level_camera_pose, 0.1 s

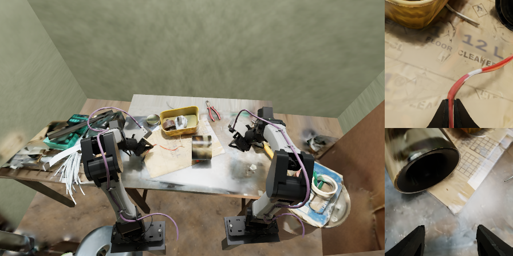R 187 794 478, -56 78 27, 49 6 87, 45. L -208 879 500, 68 67 29, 59 -27 -76, 4. Camera 933, 0 82 57, 100 0 0
R547698370444578527549506587045 L448720375568567529559473424004

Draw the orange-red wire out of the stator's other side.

R542701371435573520534504594044 L448719375568567529559473424000
